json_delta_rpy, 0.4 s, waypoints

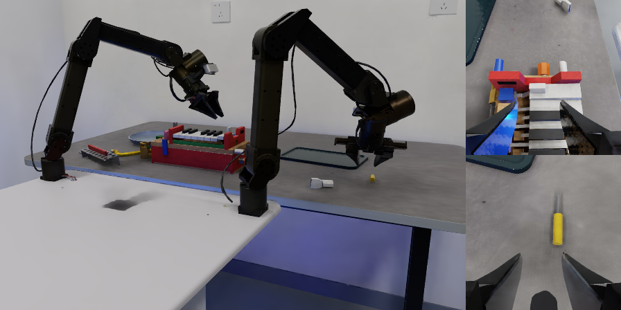R 286 -510 65, 58 12 -80, 15 -99 -3, 37. L 307 -61 163, -4 -71 -70, -100 2 4, 40. Camera -817 -631 371, 88 40 -26, 41 -91 -1

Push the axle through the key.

{"right": {"position": {"x": 4.3, "y": -21.7, "z": -0.6}, "rotation": {"roll": -0.9, "pitch": -4.5, "yaw": 1.0}, "grip": 0.45}, "left": {"position": {"x": 2.4, "y": -6.7, "z": -1.3}, "rotation": {"roll": 0.3, "pitch": -0.6, "yaw": 0.4}}}
